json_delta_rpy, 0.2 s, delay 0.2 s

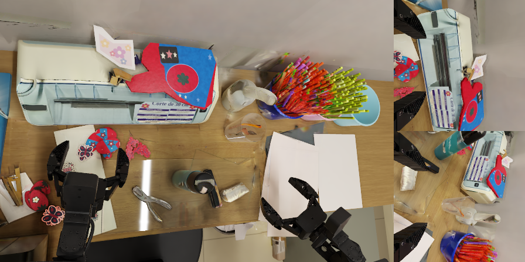R 241 -272 148, 69 35 -63, 45 -89 0, 105. L 373 213 168, 81 -15 -56, -17 -99 2, 105. Camera 316 197 842, 12 -33 -94, -4 -94 32

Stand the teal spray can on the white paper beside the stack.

{"right": {"position": {"x": -3.5, "y": 26.5, "z": 0.7}, "rotation": {"roll": -0.1, "pitch": 0.1, "yaw": 4.9}}}
